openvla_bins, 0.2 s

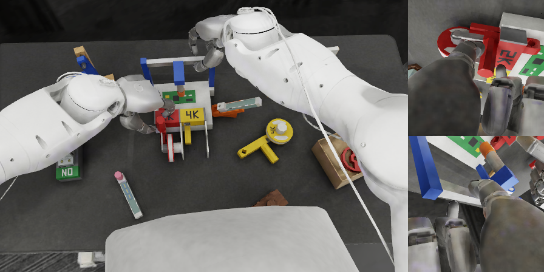R -17 -182 800, -34 38 86, 9 93 -37, 27, tips -40 -75 199, -37 -109 196, -16 -72 106, 1 -77 95, 21 -84 84. L -112 -36 822, 10 37 92, 62 -75 24, 33, tips -46 74 198, -44 116 198, -17 71 106, 1 78 96, 18 81 87. Camera 840, 0 -37 -93

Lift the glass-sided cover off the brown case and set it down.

133 122 115 128 128 128 79 128 128 128 128 128 128 128 128 128 128 128 128 128 128 128 122 120 113 128 128 127 91 128 128 128 128 128 128 128 128 128 128 128 128 128 128 128
